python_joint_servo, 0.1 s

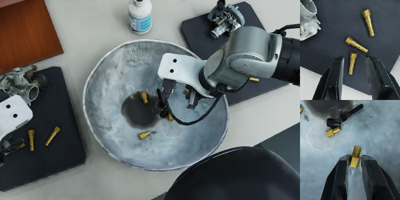R joints -94 -63 75 -7 99 72 -6, 287 -114 81, 22 18 -96, 78 -62 7, 15. L joints -89 76 -89 17 -38 18 -59, 332 233 84, 22 -27 -94, -95 -29 -14, 25. Camera 83 60 690, 34 -14 -93, -38 -93 0
right.servo_j([-1.644, -1.100, 1.309, -0.123, 1.720, 1.262, -0.113])
right.gripper.move(0.015)
left.servo_j([-1.558, 1.329, -1.548, 0.305, -0.669, 0.317, -1.036])
left.gripper.move(0.025)

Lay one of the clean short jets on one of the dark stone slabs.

right.servo_j([-1.689, -1.223, 1.251, -0.205, 1.600, 1.275, 0.047])
right.gripper.move(0.000)
left.servo_j([-1.681, 1.352, -1.531, 0.111, -0.700, 0.538, -1.054])
left.gripper.move(0.026)
